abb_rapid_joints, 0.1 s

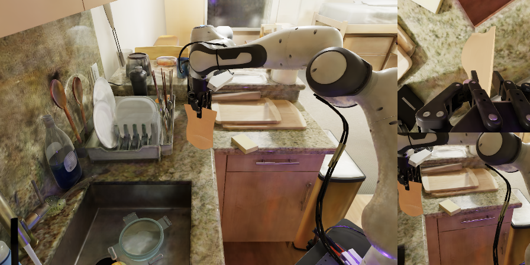R joints -28 48 42 -65 -31 104 -10, 750 -39 162, 1 0 -100, -32 95 -1, 29. Camera 32 510 656, 67 -50 -55, -60 -80 0
MoveAbsJ [-28.1,48.4,41.8,-65.0,-31.0,103.6,-9.9], vmax, fine, tool0;
g_MoveTo 29.4;

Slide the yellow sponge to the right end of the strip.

MoveAbsJ [-26.9,48.3,42.3,-60.3,-30.3,98.9,-10.8], vmax, fine, tool0;
g_MoveTo 55.7;
